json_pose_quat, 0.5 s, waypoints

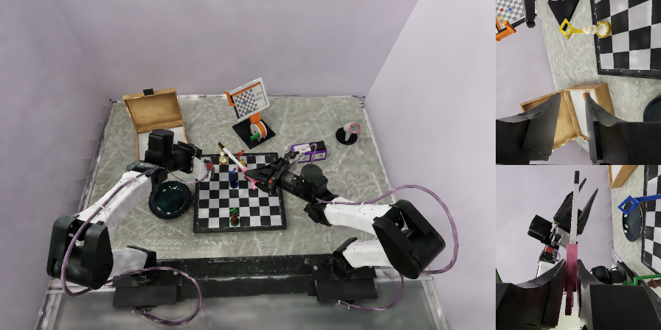R 243 -17 213, 56 83 -8, -15 0 -99, 14. L 358 170 168, 59 -55 -59, -63 15 -76, 33. Camera -173 22 953, 52 -4 -86, -4 -100 2
{"right": {"position": [0.243, -0.017, 0.213], "rotation": [0.658, -0.690, 0.257, -0.157], "gripper": 0.014}, "left": {"position": [0.358, 0.170, 0.168], "rotation": [0.109, -0.482, 0.752, -0.437], "gripper": 0.033}}

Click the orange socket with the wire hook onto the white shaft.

{"right": {"gripper": 0.000}, "left": {"position": [0.422, 0.252, 0.115], "rotation": [-0.159, -0.641, 0.672, -0.334]}}
